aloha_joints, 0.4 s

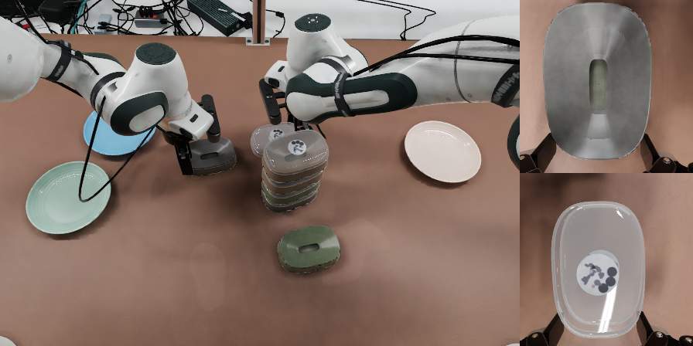R joints 23 52 17 -79 -16 129 -60, 588 -99 21, -1 0 -100, 97 25 -1, 80. L joints -17 35 -18 -114 19 145 28, 503 189 16, 0 0 -100, -97 -24 0, 88. Camera 0 0 802, 51 0 -86, 1 -100 1
[-0.292, 0.612, -0.319, -1.982, 0.328, 2.526, 0.497, 1.00, 0.403, 0.914, 0.291, -1.387, -0.284, 2.251, -1.055, 0.90]

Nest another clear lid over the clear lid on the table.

[-0.292, 0.612, -0.319, -1.982, 0.328, 2.528, 0.497, 1.00, 0.406, 0.931, 0.287, -1.381, -0.287, 2.263, -1.047, 0.79]
